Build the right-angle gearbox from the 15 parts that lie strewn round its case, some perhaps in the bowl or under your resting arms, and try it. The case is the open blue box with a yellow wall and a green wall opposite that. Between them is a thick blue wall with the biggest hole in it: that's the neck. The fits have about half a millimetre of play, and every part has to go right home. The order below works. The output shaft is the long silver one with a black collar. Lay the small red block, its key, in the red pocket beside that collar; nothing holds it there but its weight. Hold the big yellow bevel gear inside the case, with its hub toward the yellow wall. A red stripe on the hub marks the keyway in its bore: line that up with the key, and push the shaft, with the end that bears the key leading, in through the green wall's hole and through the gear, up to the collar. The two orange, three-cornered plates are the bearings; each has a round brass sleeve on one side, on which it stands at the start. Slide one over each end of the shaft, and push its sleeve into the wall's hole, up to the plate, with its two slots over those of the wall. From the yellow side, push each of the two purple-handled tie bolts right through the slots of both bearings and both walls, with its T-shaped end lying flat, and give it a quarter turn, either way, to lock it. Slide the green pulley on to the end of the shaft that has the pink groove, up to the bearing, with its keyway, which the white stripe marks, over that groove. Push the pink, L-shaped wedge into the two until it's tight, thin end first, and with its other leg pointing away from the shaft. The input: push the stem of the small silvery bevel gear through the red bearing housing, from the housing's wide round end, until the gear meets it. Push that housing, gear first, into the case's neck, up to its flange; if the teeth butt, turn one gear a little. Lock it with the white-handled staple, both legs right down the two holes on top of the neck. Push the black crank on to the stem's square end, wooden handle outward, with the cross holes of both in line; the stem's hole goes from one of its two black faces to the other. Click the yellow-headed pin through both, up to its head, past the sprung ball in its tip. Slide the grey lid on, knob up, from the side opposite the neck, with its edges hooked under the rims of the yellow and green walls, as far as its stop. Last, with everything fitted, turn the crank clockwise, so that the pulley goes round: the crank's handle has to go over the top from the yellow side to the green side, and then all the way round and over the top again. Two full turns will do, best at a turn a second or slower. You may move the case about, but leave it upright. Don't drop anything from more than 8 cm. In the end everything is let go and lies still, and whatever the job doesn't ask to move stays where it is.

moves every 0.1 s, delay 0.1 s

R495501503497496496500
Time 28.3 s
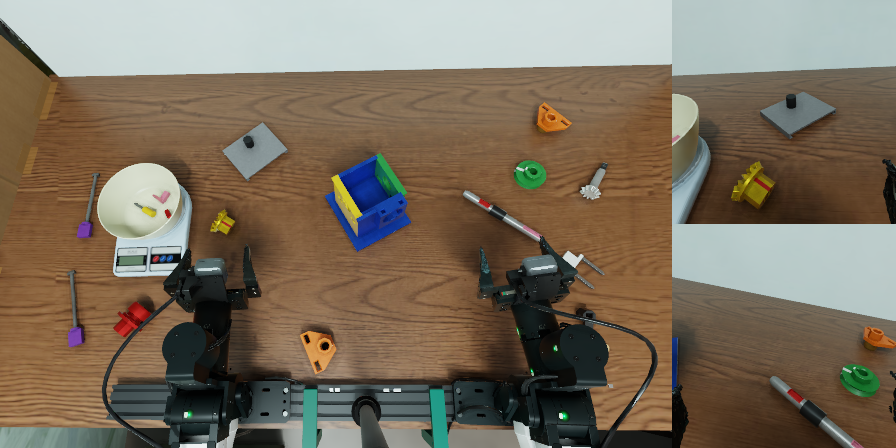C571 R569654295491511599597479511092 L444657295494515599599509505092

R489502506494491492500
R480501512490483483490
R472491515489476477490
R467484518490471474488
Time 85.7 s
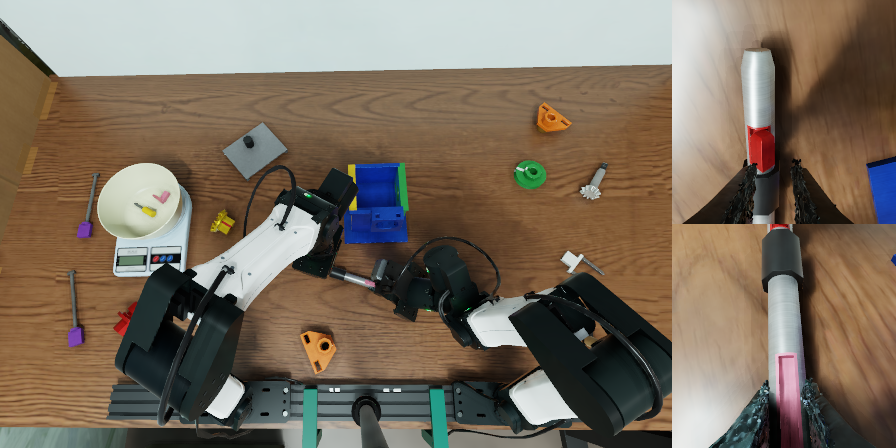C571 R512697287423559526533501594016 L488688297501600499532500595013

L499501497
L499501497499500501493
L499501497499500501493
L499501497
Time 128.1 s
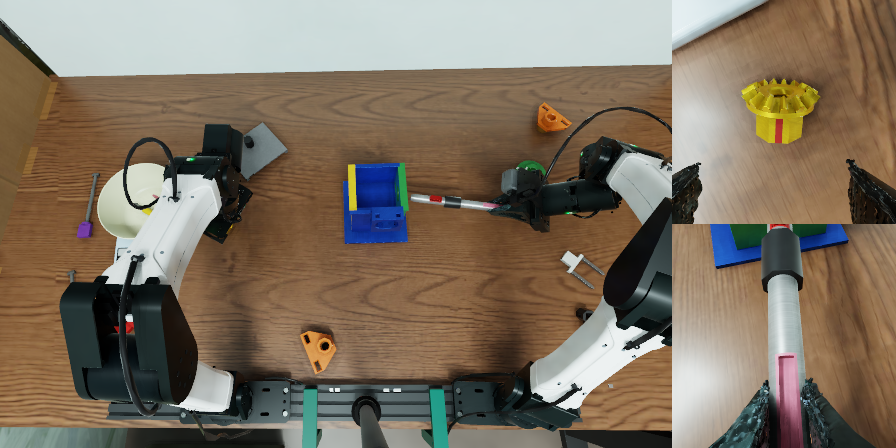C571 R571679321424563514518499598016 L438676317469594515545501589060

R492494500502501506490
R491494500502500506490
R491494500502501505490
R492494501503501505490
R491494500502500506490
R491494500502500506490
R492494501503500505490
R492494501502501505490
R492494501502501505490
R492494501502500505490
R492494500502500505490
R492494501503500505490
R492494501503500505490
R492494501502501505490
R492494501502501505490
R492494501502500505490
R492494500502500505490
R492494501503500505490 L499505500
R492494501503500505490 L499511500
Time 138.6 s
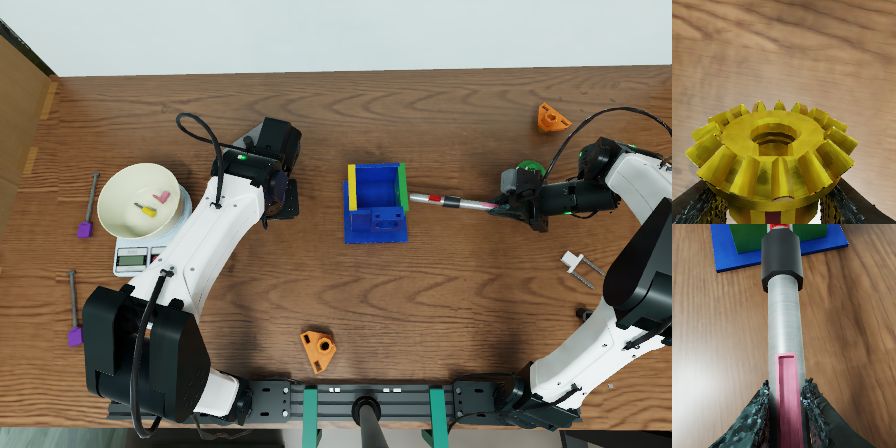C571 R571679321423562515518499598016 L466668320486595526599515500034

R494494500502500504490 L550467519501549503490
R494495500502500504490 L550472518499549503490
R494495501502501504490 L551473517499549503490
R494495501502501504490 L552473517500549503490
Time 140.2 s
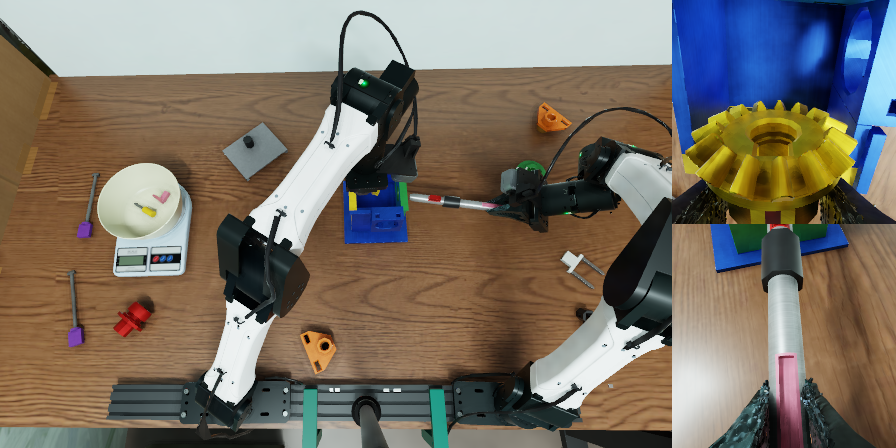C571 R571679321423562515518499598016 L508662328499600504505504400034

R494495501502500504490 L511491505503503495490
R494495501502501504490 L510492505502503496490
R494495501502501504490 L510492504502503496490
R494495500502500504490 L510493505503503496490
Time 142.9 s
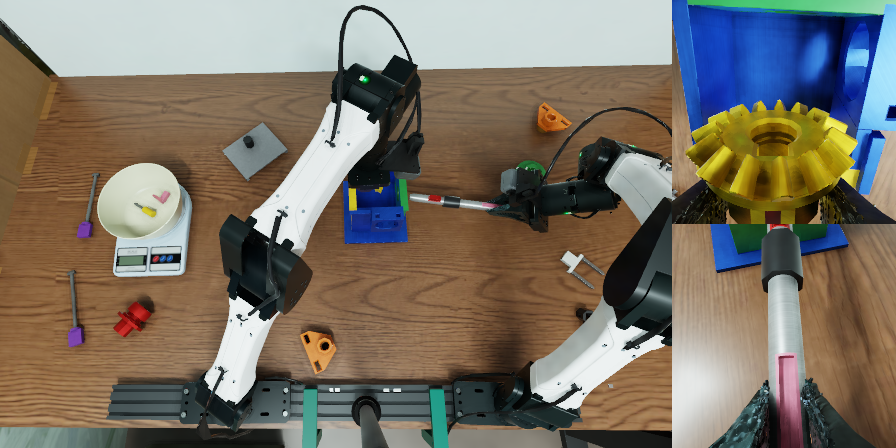C571 R571679321423562515518499598016 L510660328502600504504504400034

R494495501502501504490 L509520496495503495490
R494495500502500504490 L507525497495503496490
R494494500502500504490 L505521498497502497490
R494495501502500504490 L504513499499502497490
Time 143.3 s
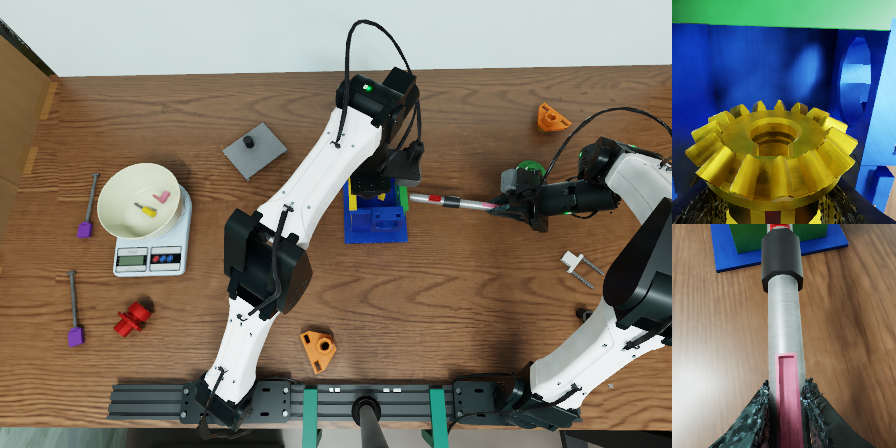C571 R571679321423562515518499598016 L511668327504600500502499400034

R494495501502501504490 L503510500500501497490
R494495501502501504490 L503506501501501497490
R494495500502500504490 L503503501501501497490
R494494500502500504490 L503500501502501496490
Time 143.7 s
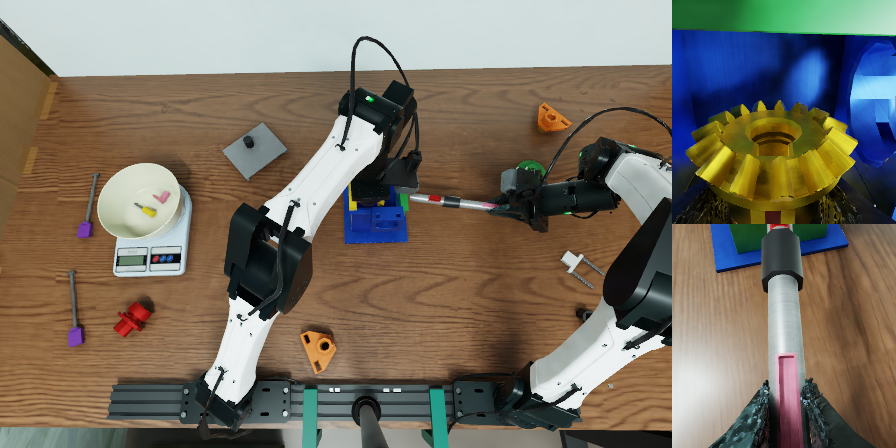C571 R571679321423562515518499598016 L511675327503600497502497400034

R494495500502500504490 L503497502502501496490
R494495501502501504490 L503495501502501496490
R494495501502501504490 L504493502503501496490
R494494500502500504490 L504495502503501496490
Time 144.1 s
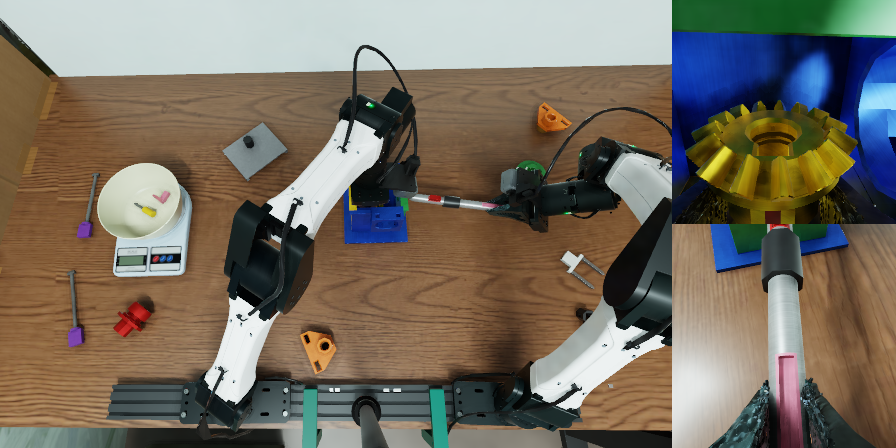C571 R571679321423562515518499598016 L511679327503600497502497400034

R494494500502500504490 L502492502503501496490
R494495501502500504490 L501490502503501497490
R494495501502501504490 L501490501502501497490
R494495501502501504490 L501490501502501498490
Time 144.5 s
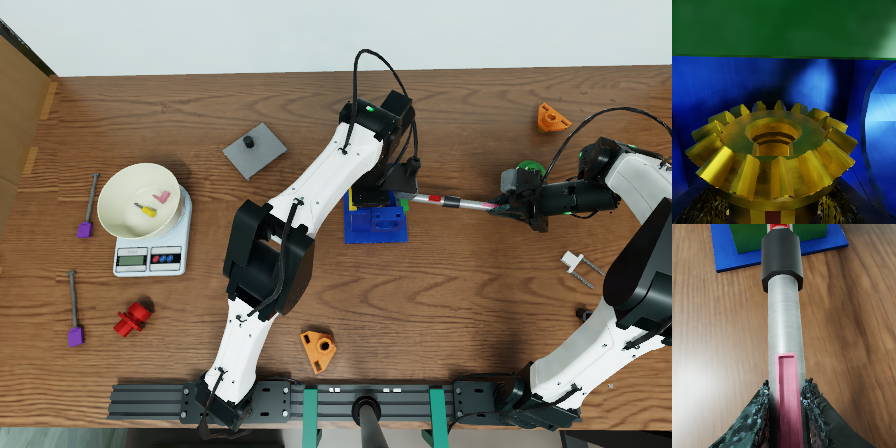C571 R571679321423562515518499598016 L512680327504600497501497400034

R494495500502500504490 L501490501502501498490
R494494500502500504490 L502490501502501498490
R494495501502500504490 L501490502502501497490
R494495501502501504490 L501490502502501497490
R494495501502501504490 L501490501502501498490
R494494500502500504490 L502490501502501498490
R494494500502500504490 L501490501502501498490
R494495501502500504490 L501490502502501497490
R494495501502501504490 L501490502502500497490
R494495501502501504490 L501490501502501498490
R494494500502500504490 L502490501502501498490
R494494500502500504490 L501490501502501497490
R494495501502500504490 L501490502502500497490
R494495501502501504490 L501490501502501498490
R494495501502501504490 L502490501502501498490
R494495500502500504490 L501490502502501498490
R494494500502500504490 L501490502502500497490
R494495500502500504490 L502490503502500497490
R494495501502501504490 L501490501502501498490
R494495501502501504490 L502490501502501498490
R494494500502500504490 L502490502502501497490
R494495500502500504490 L501490502502500497490
R494495501502500504490 L501490502502500497490
R494495501502501504490 L502490501502501498490
R494495501502501504490 L502486501502501498490
R494495500502500504490 L503482502502501498490
R494494500502500504490 L503482504503500497490
R494495500502500504490 L503483505503500497490
R494495501502501504490 L503488506504500497490
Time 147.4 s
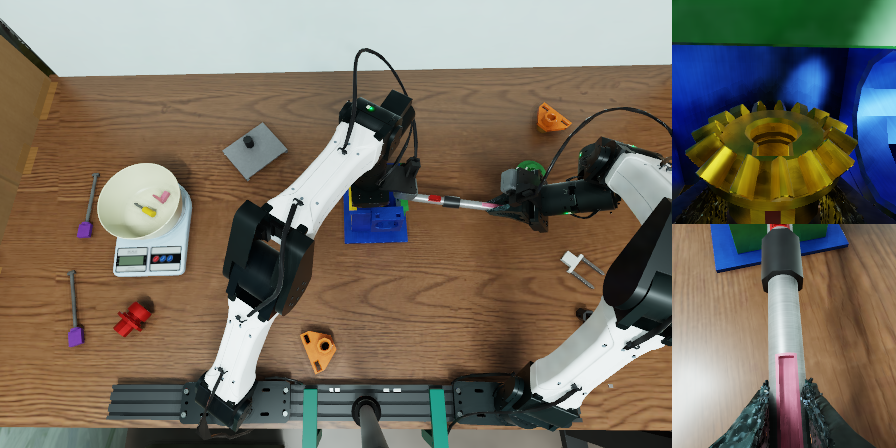C571 R571679321423562515518499598016 L511679326504600497501496400034

R494495501502501504490 L503491506504500497490
R494495500502500504490 L502493505503500497490
R494494500502500504490 L502493504503500497490
R494495500502500504490 L502492503503500497490
R494495501502501504490 L501491502502500498490
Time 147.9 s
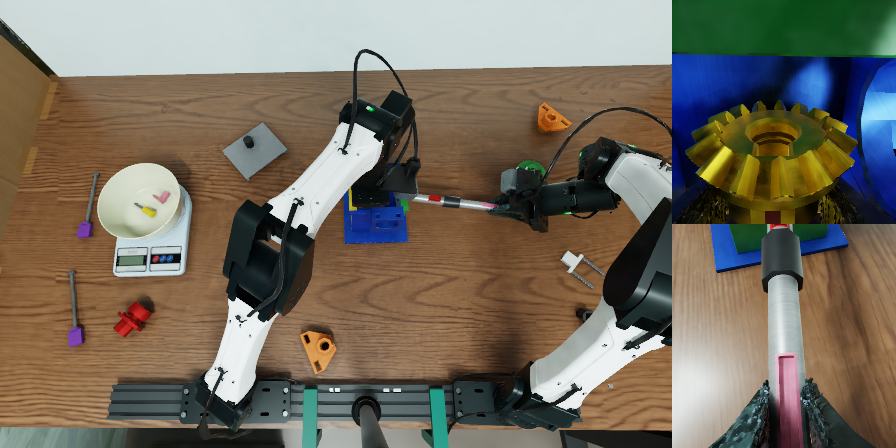C571 R571679321423562515518499598016 L512680327504600497501497400034

R494495501502501504490 L501490502502500498490
R494495500502500504490 L501490503502500498490
R494494500502500504490 L502490503503500497490
R494495500502500504490 L502490504503500497490
R494495501502501504490 L501490502502500498490
R494495501502501504490 L501490502502500498490
R494495500502500504490 L502490503502500498490
R494494500502500504490 L502490503503500498490
R494495500502500504490 L502490504503500497490
R494495501502501504490 L501490503502500498490
R494495501502501504490 L501490503502500498490
R494495500502500504490 L502490503503500497490
R494494500502500504490 L502490504503500497490
R494494500502500504490 L501490502502500498490
R494495501502501504490 L501490502502500498490
R494495501502501504490 L502490503502500498490
R494495500502500504490 L502490503503500498490
R494494500502500504490 L502490504503500497490
R494494501502500504490 L501490503502500498490
R494495501502501504490 L501490502502500498490
R494495501502501504490 L502490503503500498490
R494494501502500504490 L502490504503500497490
R494494500502500504490 L501486504502500498490
R494495501502500504490 L501482504502500498490
R494495501502501504490 L503482506503500497490
R494495501502501504490 L504484507504501497490
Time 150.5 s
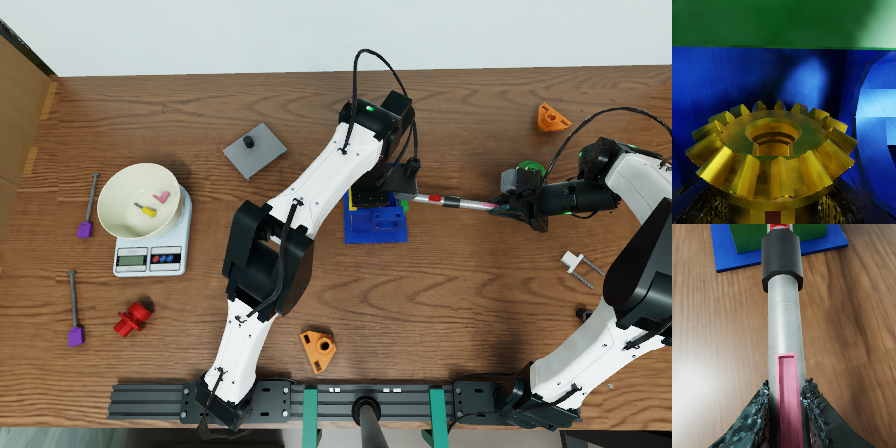C571 R571679321423562515518499598016 L511679326504600496501496400034

R494495500502500504490 L504489507504501497490
R494494500502500504490 L504492506504501497490
R494495500502500504490 L504494505504500497490
R494495501502501504490 L503494504503500497490
R494495501502501504490 L501492503502500498490
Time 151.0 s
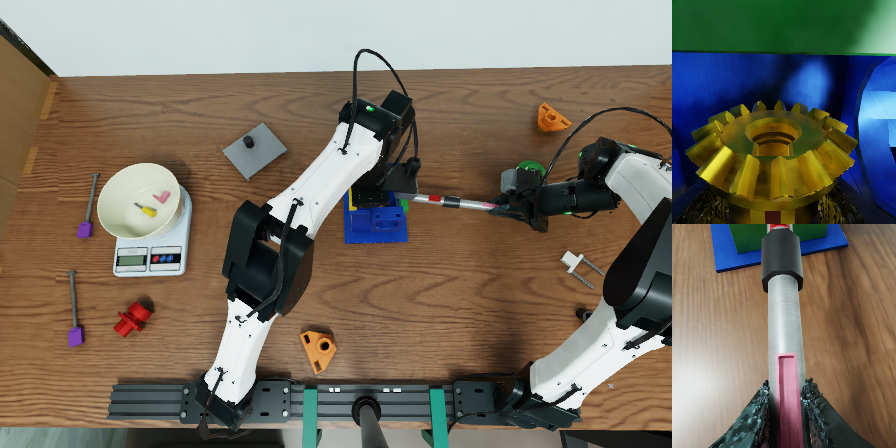C571 R571679321423562515518499598016 L512680326504600497501497400034

R494495500502500504490 L501490503502500498490
R494494500502500504490 L502490504503500498490
R494494500502500504490 L502490504503500497490
R494495501502501504490 L502490504503500498490
R494495501502501504490 L501490503503500498490
R494495500502500504490 L501490503503500498490
R494495500502500504490 L501490503502500498490
R494495500502500504490 L501490503502500498490
R494495501502501504490 L501490504503500498490
R494495501502501504490 L502490505503500497490
R494495500502500504490 L502490504503500498490
R494494500502500504490 L502490503503500498490
R494494500502500504490 L502490503503500498490
R494495501502501504490 L501490503502500498490
R494495501502501504490 L500490504502500498490
R494494501502500504490 L501490504503500498490
R494494500502500504490 L502490504503500497490
R494495501502500504490 L502490504503500498490
R494495501502501504490 L501490503503500498490
R494495501502501504490 L501490503503500498490
R494495500502500504490 L501490503502500498490
R494494500502500504490 L501490503502500498490
R494495501502500504490 L501490504503500498490
R494495501502501504490 L502493504503500497490
R494495501502501504490 L502496504503500498490
R494494500502500504490 L501496503502500498490
R494494500502500504490 L501496503
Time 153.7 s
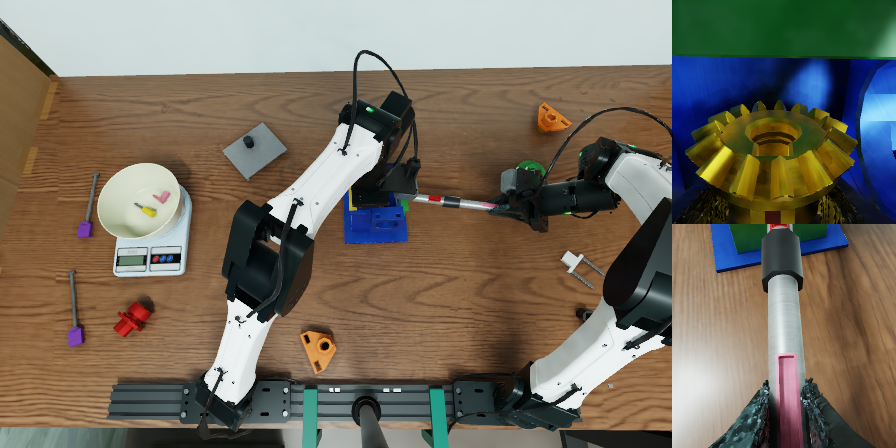C571 R571679321423562515518499598016 L512680326505600497501497400034

R494495501502500504490 L501496503
R494495501502501504490 L502496502
R494495501502501504490 L501496503
R494495500502500504490 L501496502
R494494500502500504490 L501496502
R494494500502500504490 L502496502
R494495501502501504490 L502496502
R494495501502501504490 L502496502
R494494501502501504490 L501496502
R494494500502500504490 L501496502
R494494500502500504490 L501496502
R494495501502500504490 L502496502
R494495501502501504490 L502496502
R494495501502501504490 L502496502
R494495500502500504490 L502496502
R494494500502500504490 L502496502
R494494500502500504490 L501496502
R494495501502501504490 L501496501
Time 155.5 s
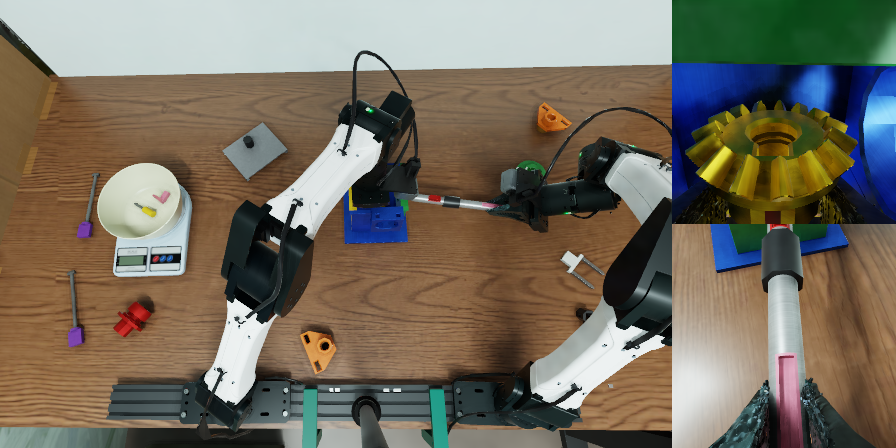C571 R571679321423562515518499598016 L512680327505600498501498400034

R494495501502501504490 L501496500
R494495500502500504490 L501496500
R494494500502500504490 L501496501
R494495500502500504490 L500496501
R494495501502501504490 L501496501
R494495501502501504490 L501496500
R493493501502501505490 L500495501501501500490
R491491501502501507490 L500495501501501502490
R490489501503502508490 L499494501501500503490
R490488502503502508490 L499493503502500504490
R487489501503501507490 L500494505502500503490
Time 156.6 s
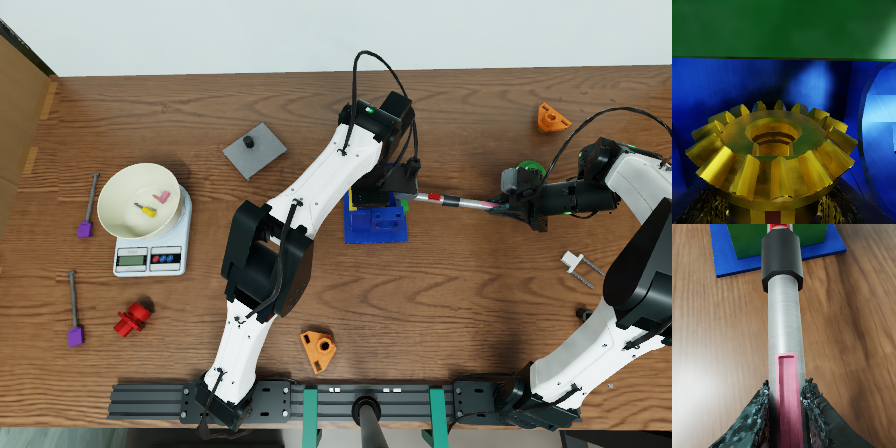C571 R570678322422561515518499598016 L512680326505600498501498400034

R486489501503501506490 L501495506503500502490
R486490501502501505490 L502498505
R486489500502502505490 L502498504
R486488501503502505490 L502498503
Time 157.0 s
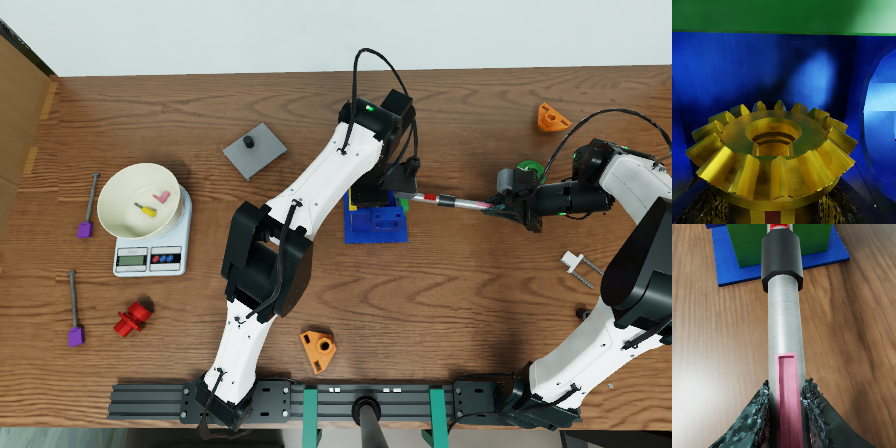C571 R567679322421559515518499598016 L511679327503600499501499400034

R486487500502501505490 L503498503
R486487500502501505490 L503498503
R486487500503501504490 L503498503
R487487500503501504490 L503498503
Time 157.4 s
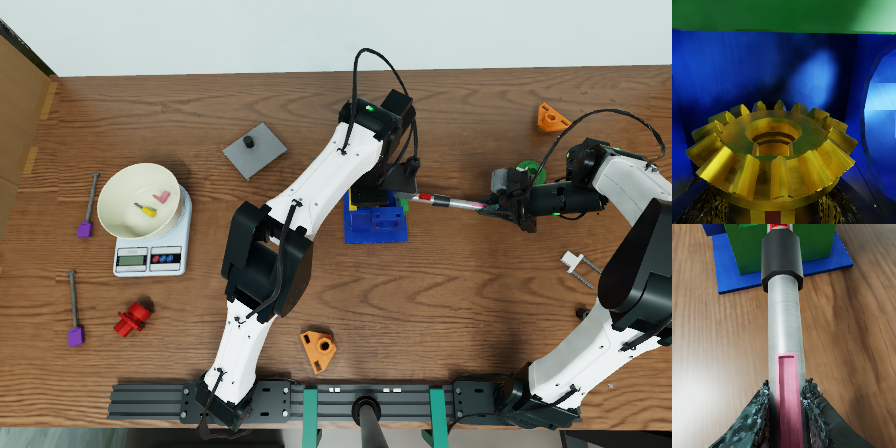C571 R565679322421559515518500598016 L511679327503600499501499400034

R486486499502501504490 L503498503
R486488499502501504490 L503498503
R486488499502501504490 L503498503
R486488499502501505490 L502499503
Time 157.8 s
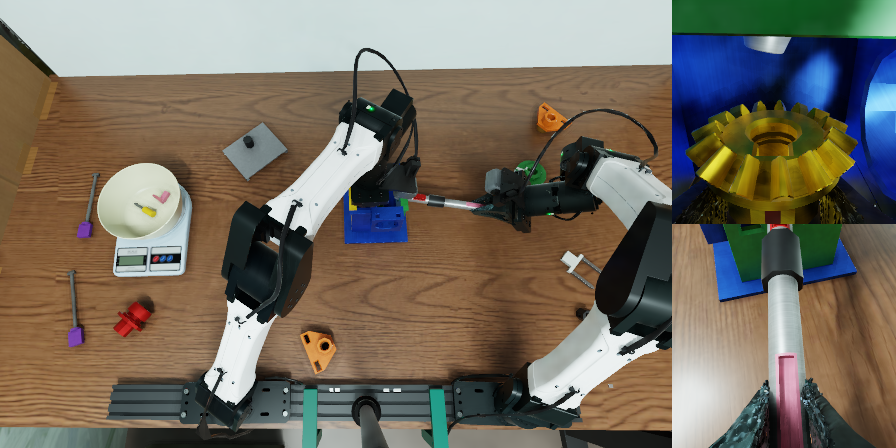C571 R562679322421559515518499598016 L511678327503600500500500400034

R486488499502501505490
R487488499502501504490 L500502501
R490488499502501504490
R492488499502501504490
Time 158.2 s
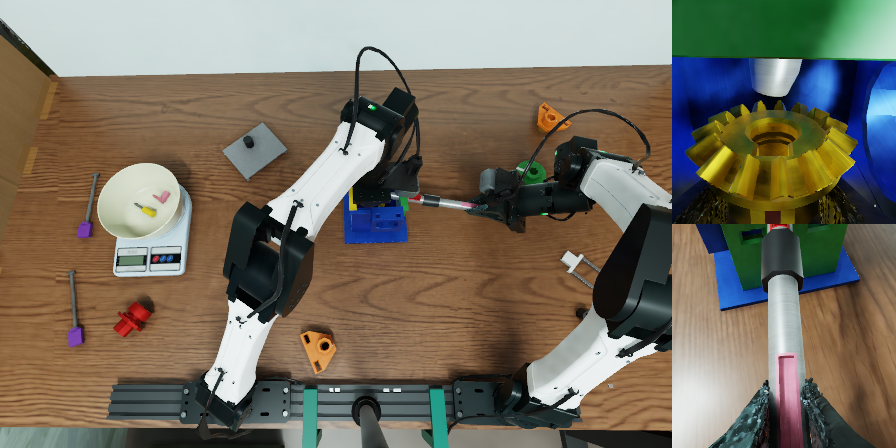C571 R560679322421559515518500598016 L512678328503600500501500400034

R494489499503501504490
R494489500503501504490
R494489499503501504490
R494489500503501504490
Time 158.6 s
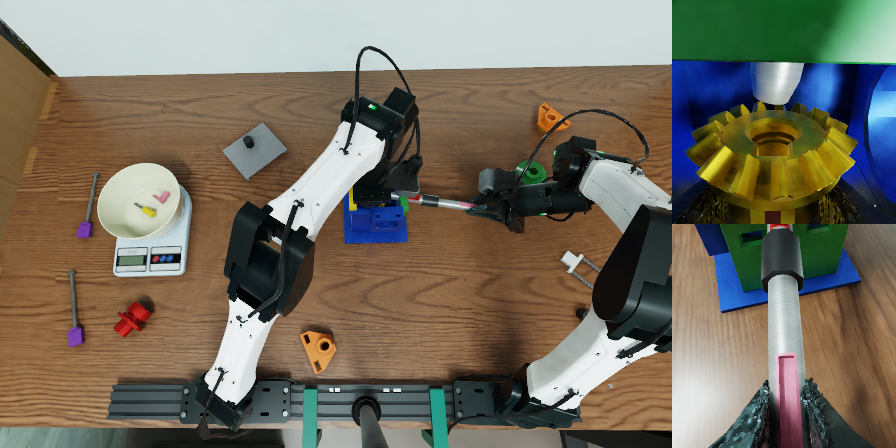C571 R560679322421559515519500598016 L512678328503600500501500400034

R494488499503501504490
R494488499503500504490
R494488499503500504490
R494488500503500504490
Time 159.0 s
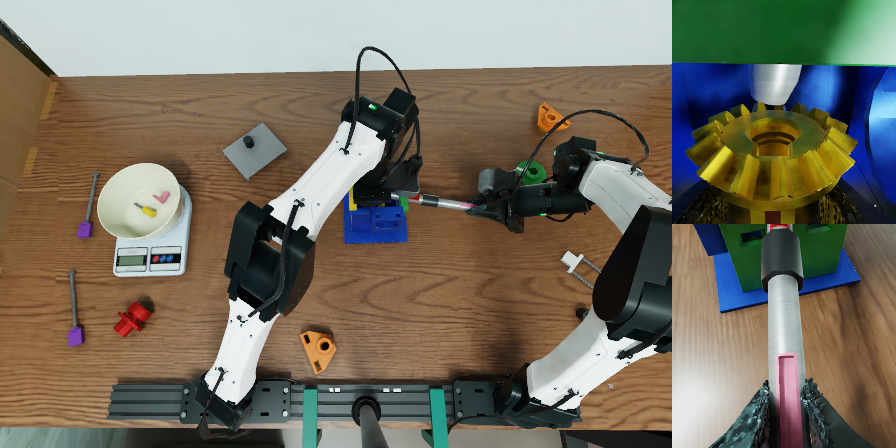C571 R560679322421559515519500598016 L512678328502600500501500400034

R494488500503500504490
R494488500503500504490
R494488500503500504490
R494488500503500504490
R495488501504500504490
R495488501504500504490
R494488500503500504490
R494488500503500504490
R495488501504500504490
R495488501504500504490
R494488500503500504490
R494488500503500504490
R495488501504500504490
R495488501504500504490
R494488500503500504490
R495489504503497503490 L500499500
R495490508504494502490 L500498500
R496491513505492502490 L500497500
R497497516505491501490 L500497501
R498500511504493501490
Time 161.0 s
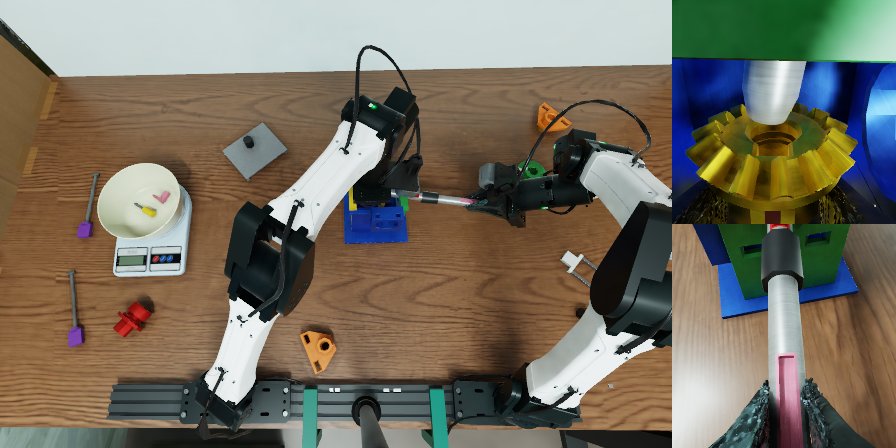C571 R559676324420559511513500599016 L512677328502600500501500400034

R498500510504493501490
R498499510503493501490
R498499511504493501490
R498500511504493501490
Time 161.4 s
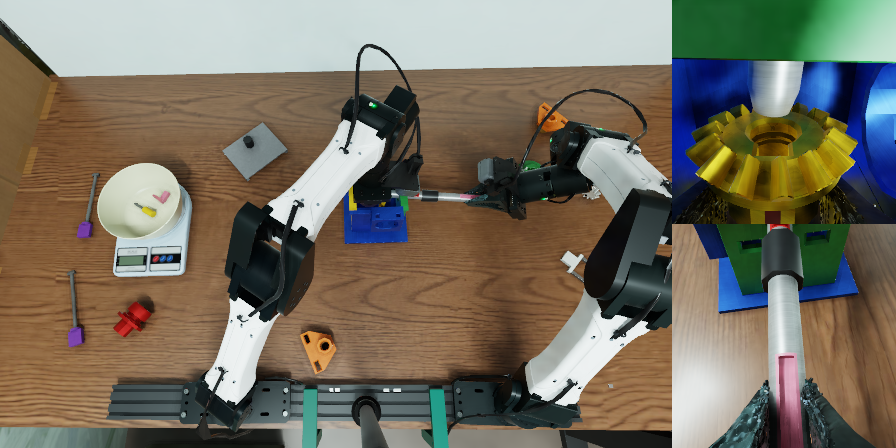C571 R560677326420559506508500600016 L512677328502600500501500400034

R498500511504493500490
R498500511504493500490
R497500508503495501490
R497500505502497502490
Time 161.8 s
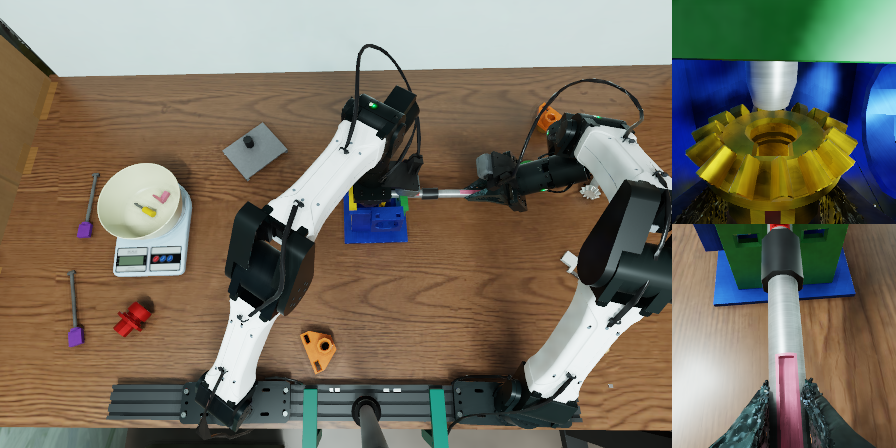C571 R560677329420561502501498600016 L512677328502600500501500400034

R497500503502498502490
R497499503502499502490
R497499503
R497499503
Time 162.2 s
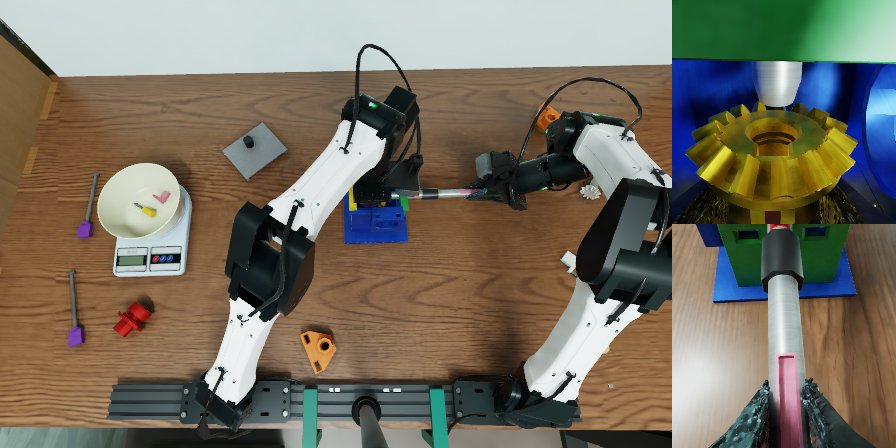C571 R560677328421561501500498600016 L512677328502600500501500400034

R497498503
R497498503
R497498503
R497498503
R497498503
R497499503
R497499502
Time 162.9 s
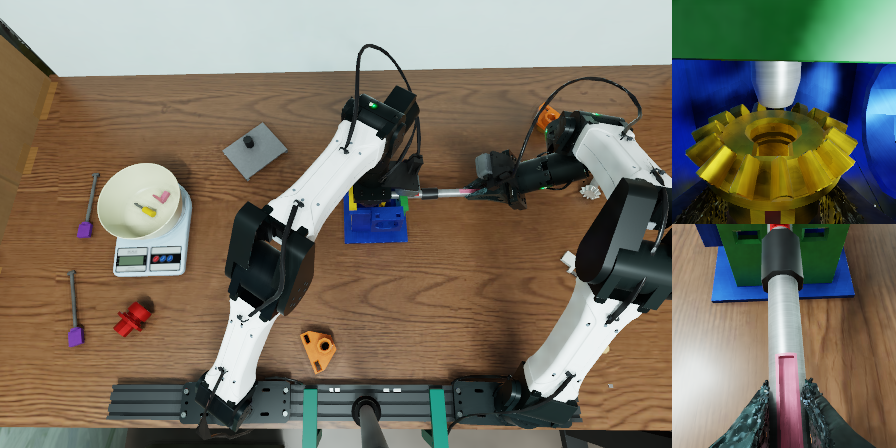C571 R560677329420560501499497600016 L512677328502600500501500400034

R498499502
R499498501
R499498501
R499499501
R499499501
R499499501
R499499501
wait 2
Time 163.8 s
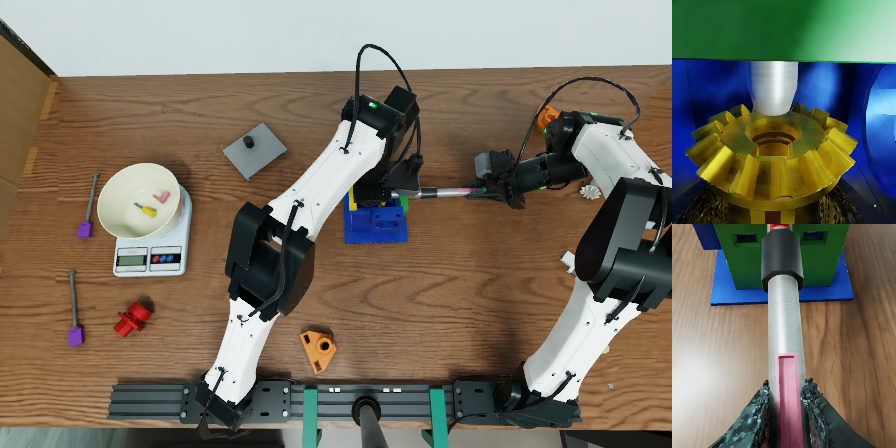C571 R559677329420560502499497600016 L512677328502600500501500400034

hold
hold
hold
hold
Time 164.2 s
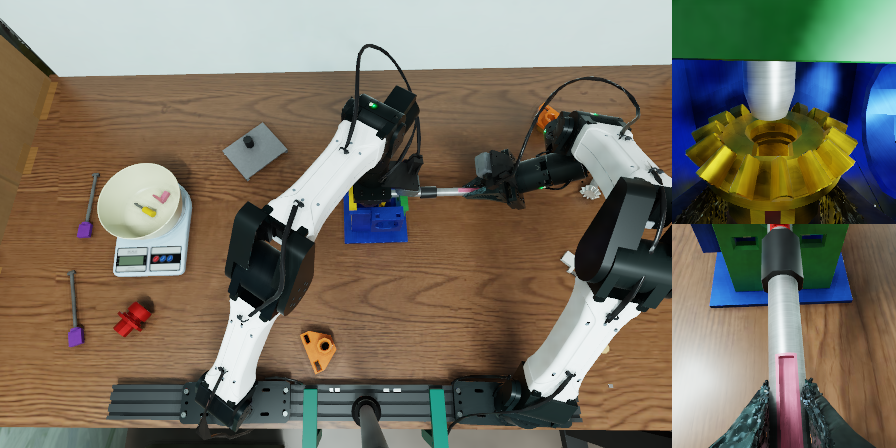C571 R559677329419559502500496600016 L512677328502600500501500400034

R499500500
R497500499
R496500499
R495500498
R495499498
R495499497
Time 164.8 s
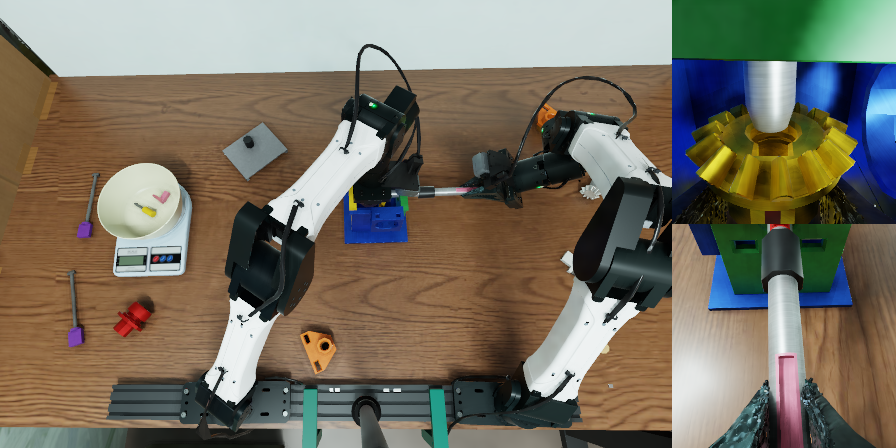C571 R558677330419559501498495600016 L512677328502600500501500400034

R495499496
R494499495
R492499494
R491499494497501500490
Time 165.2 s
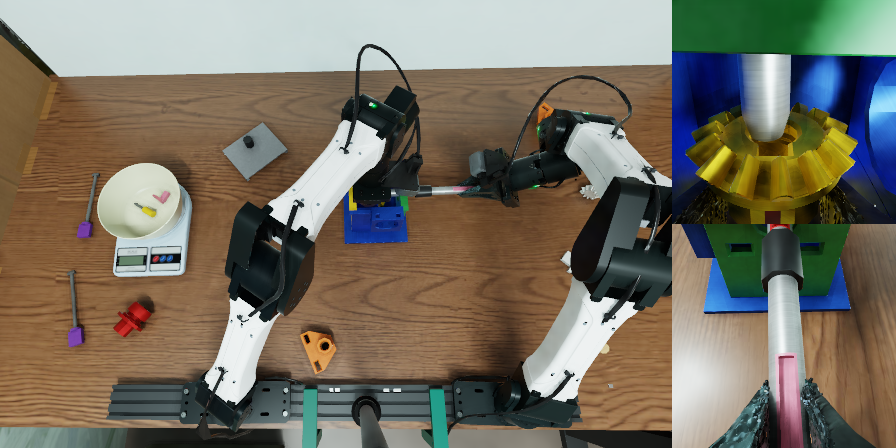C571 R557678330419559501498495600016 L512677328501600501501501400034

R490497494
R491497494
R491497494 L502500498
R492496494 L502500498
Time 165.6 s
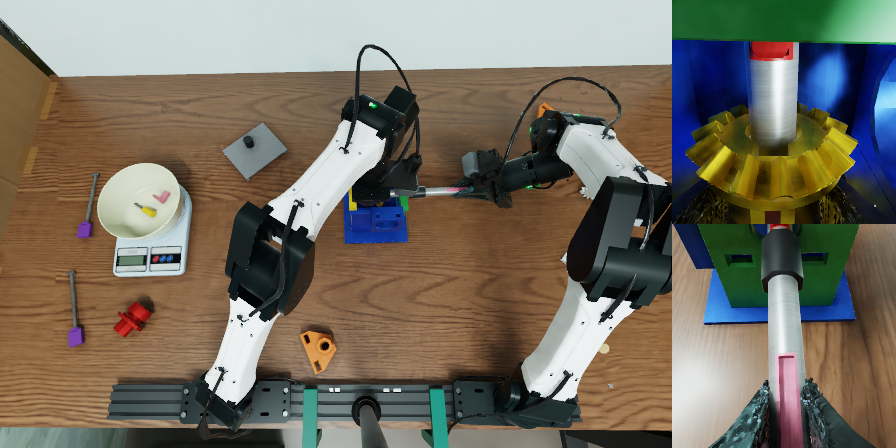C571 R553678330418558500498496600016 L511677328500600501501501400034

R495495494 L502499498
R499495494499502498490 L502500498
R501495495499502497490 L502499498
R502495495500501497490 L502500498
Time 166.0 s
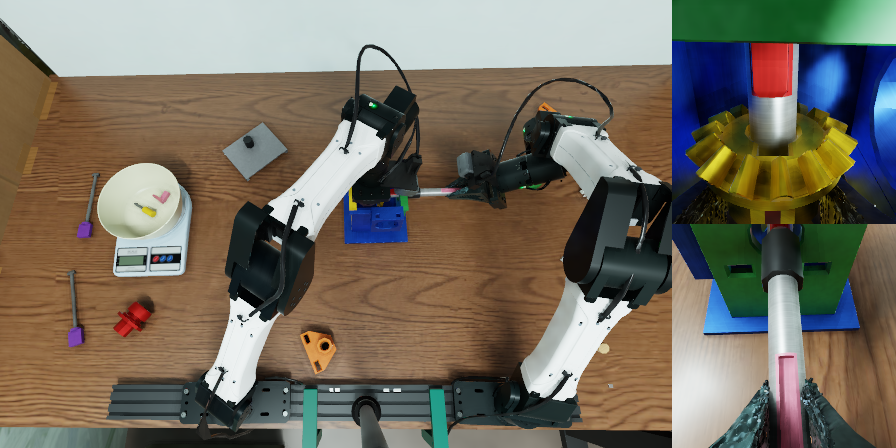C571 R551678330418557500498498600016 L511677328501600501501501400034

R502494495500501497490 L502499498
R502494495500501497490 L502499498
R502494495500501497490 L502499498
R502494495500501497490 L502500498
R502494495500501497490 L502499498
R502495496
R501497497
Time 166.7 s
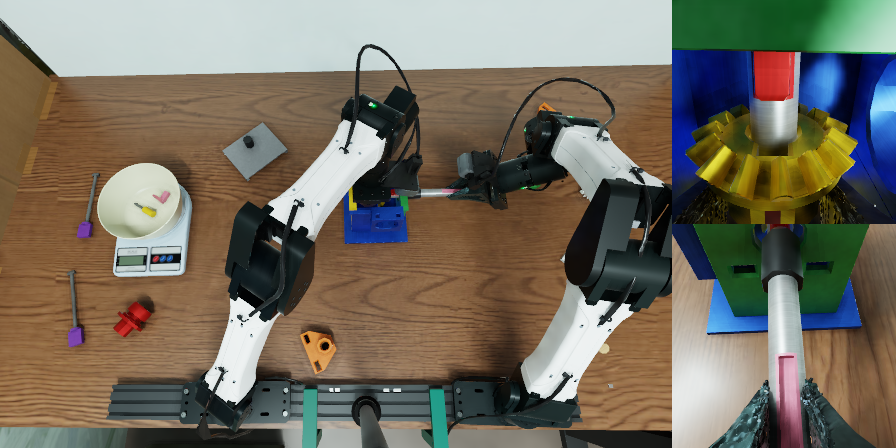C571 R551678329419559500499498600016 L512677328502600500501500400034

R500498498
hold
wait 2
L502499500500500500508
L505499500
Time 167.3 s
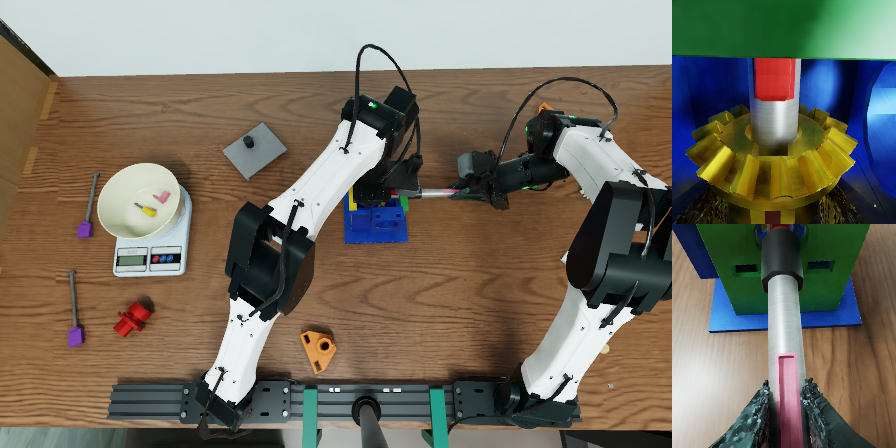C571 R552677329420560501499498600016 L512677328502600500501500400034

L506499501
L506500501
L505502501
R500502500 L504502501
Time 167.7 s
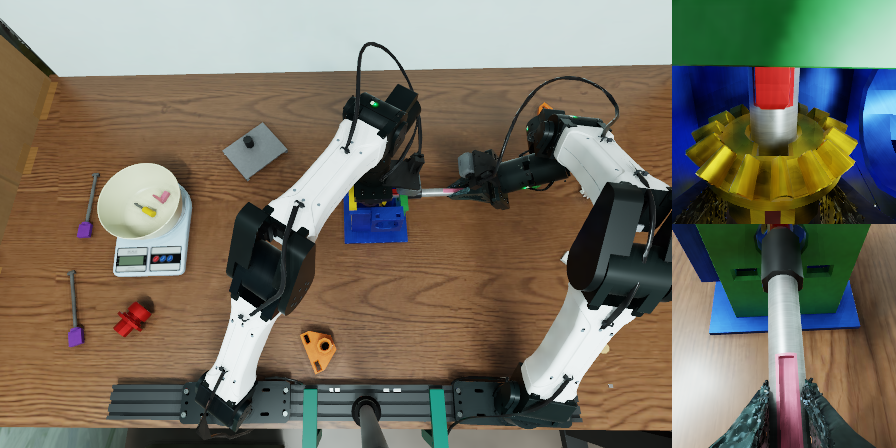C571 R552677329419559501499497600016 L512676328502600500501500400034

R500502500 L504502501
R500502500 L504502501
R500502500 L504502501
R500502500 L503502501
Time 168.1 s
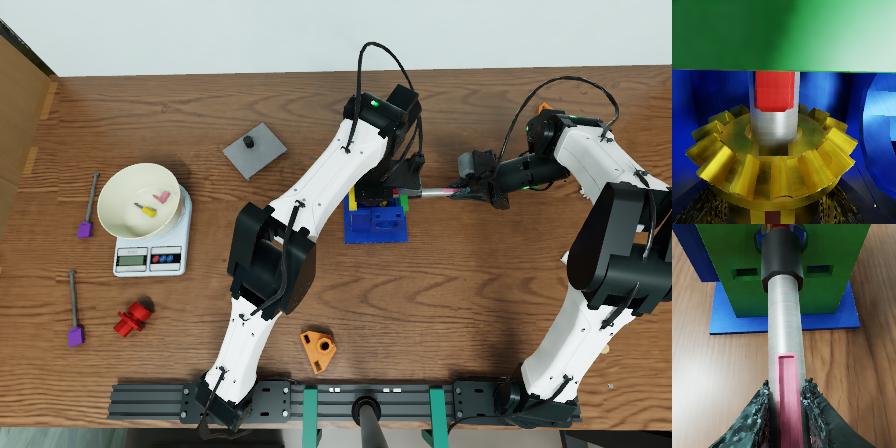C571 R552677329419559501499497600016 L513676328502600500501500400034

R500502500 L503502501
R500502500 L503502501
R500502500 L503502501
R500502500 L503502501
R500502500 L503502501
R500502500 L503502501
L502502500
hold
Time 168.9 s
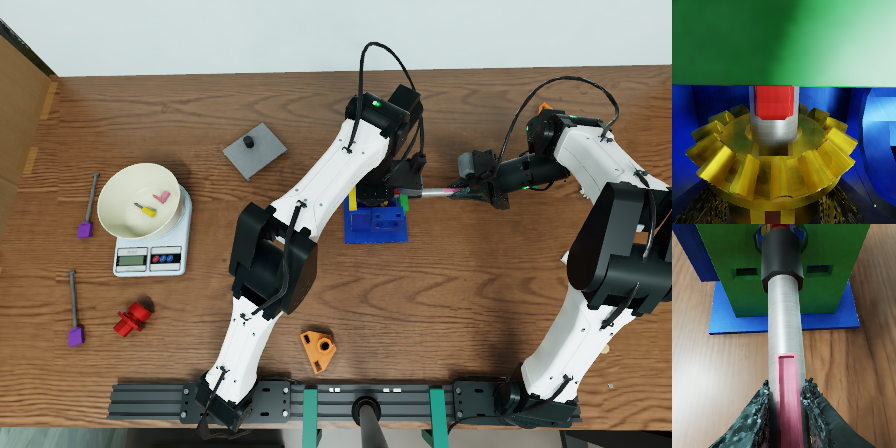C571 R552677329420559501499497600016 L513677328502600500501500400034

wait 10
R498501500
R496500500
R493500500
R492500500
R491499499
R492499499
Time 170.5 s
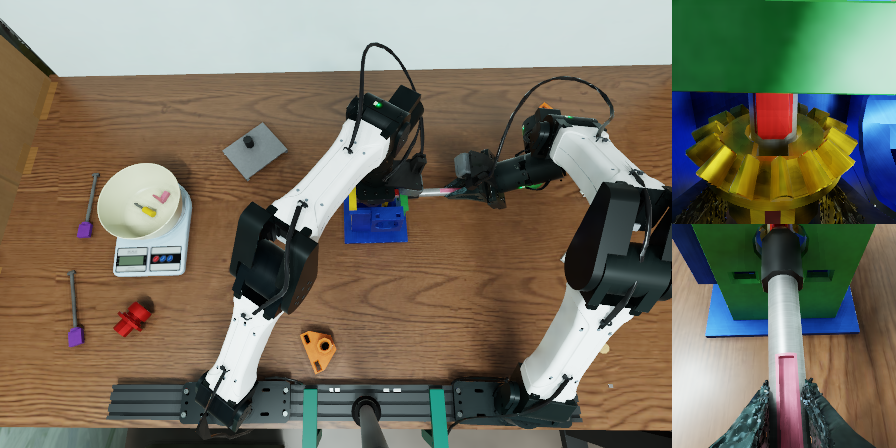C571 R550677329419559501498496600016 L513677328502600500501500400034

R491498499 L499500500500499500500
R490498499 L500500500500497500500
R493497499
R493496498 L501499499500500500500
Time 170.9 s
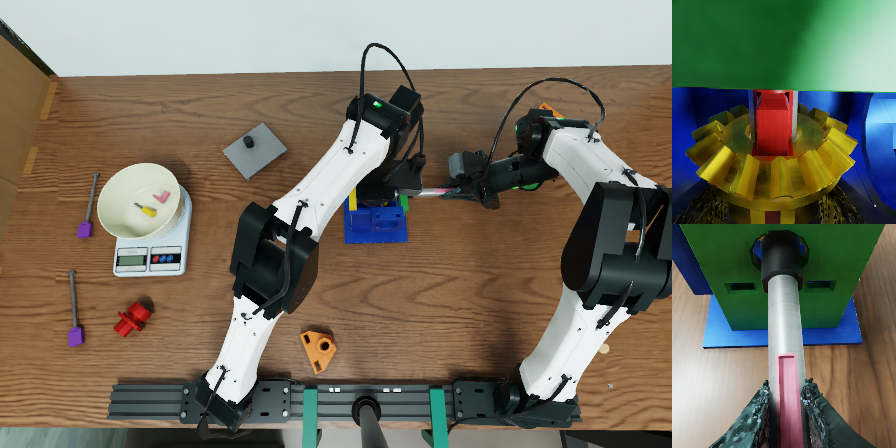C571 R547678329419558500498497600016 L513677328501600500503500400034

R493496498 L501499499500502499500
R493496498 L501498499
R492495499 L502498499500504499500
R500500500500500500490 L500500500500500500500
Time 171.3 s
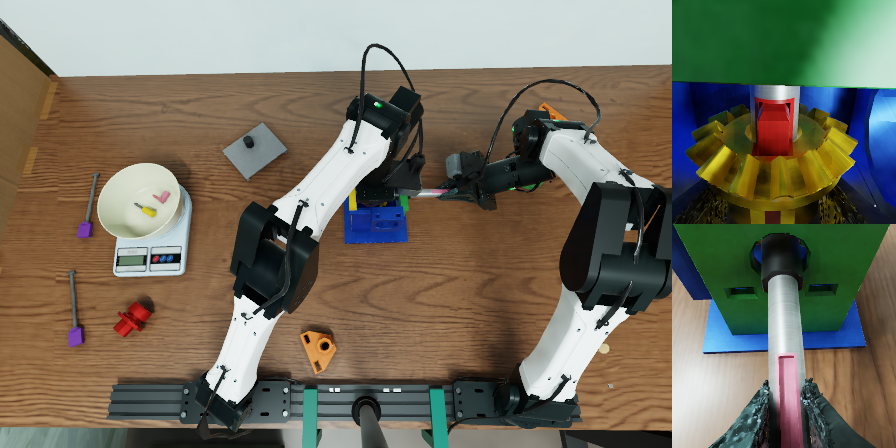C571 R546678329418558500499498600016 L513678328500600500502500400034

R500500500
hold
hold
L500500500500500500514
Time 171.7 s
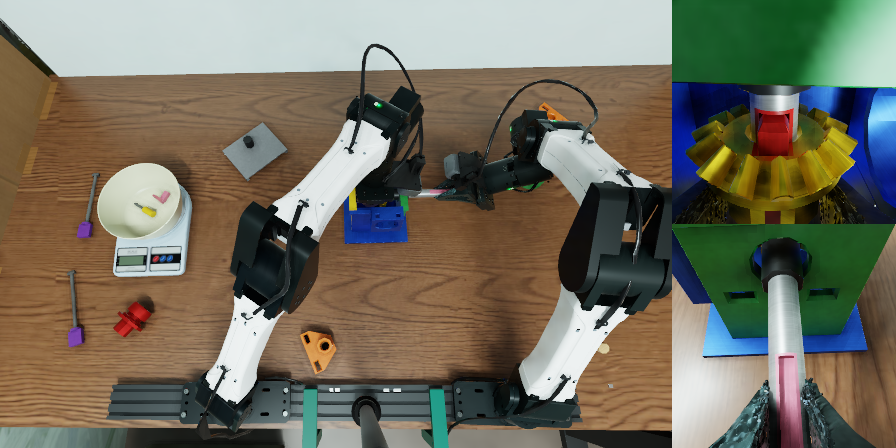C571 R545678329418558500499498600016 L513678328500600500502500400034

hold
hold
L500500500500500500496
L500499500
